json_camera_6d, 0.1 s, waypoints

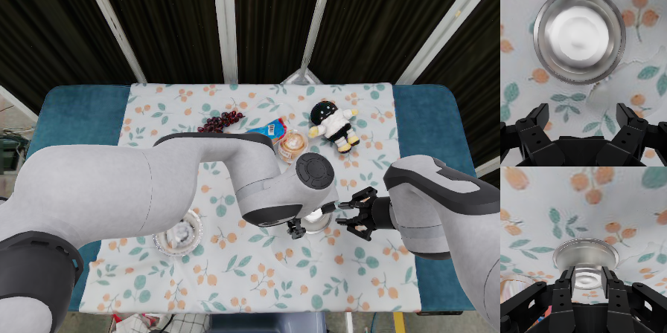R 248 125 790, -55 15 82, -27 90 -34, 32. L 97 131 807, -4 38 92, 27 89 -36, 80. Camera 865, 0 -36 -93
{"right": {"position": [0.248, 0.125, 0.790], "rotation": [0.794, 0.408, 0.451, -0.269, 0.901, -0.341], "gripper": 0.032}, "left": {"position": [0.097, 0.131, 0.807], "rotation": [0.962, -0.236, 0.140, 0.271, 0.894, -0.358], "gripper": 0.080}}

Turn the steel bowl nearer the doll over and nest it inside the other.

{"right": {"position": [0.249, 0.125, 0.791], "rotation": [0.794, 0.408, 0.451, -0.269, 0.900, -0.342], "gripper": 0.032}, "left": {"position": [0.099, 0.131, 0.805], "rotation": [0.964, -0.230, 0.135, 0.264, 0.896, -0.358], "gripper": 0.080}}
